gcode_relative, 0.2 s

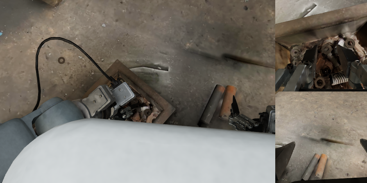R 306 -219 248, 82 10 -56, 13 -99 1, 101. L 305 55 77, 37 -44 -82, -76 -65 0, 32. Camera 83 19 1197, 21 2 -98, 9 -100 0

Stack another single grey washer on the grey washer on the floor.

T2 G91 G1 X-0.4 Y-0.7 Z-5.6 A0.1 B-0.1 C0.0 S32.1
